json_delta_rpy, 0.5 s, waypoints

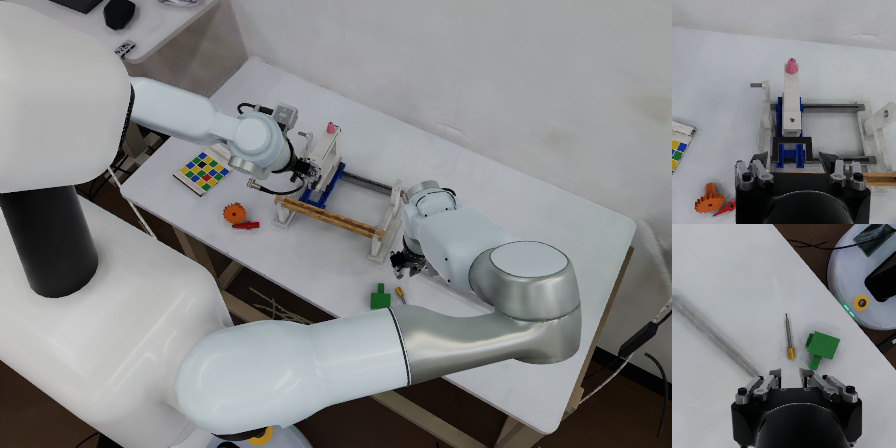R 468 -227 83, 7 13 -99, -73 68 4, 27. L 524 70 190, 47 7 -88, 14 -99 -1, 71. Camera -99 -422 1183, 46 30 -84, 52 -85 -2

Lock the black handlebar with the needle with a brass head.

{"right": {"position": {"x": -7.7, "y": 7.2, "z": -20.3}, "rotation": {"roll": -3.9, "pitch": 1.1, "yaw": 6.7}}, "left": {"position": {"x": 0.3, "y": 0.3, "z": 0.2}, "grip": 0.80}}
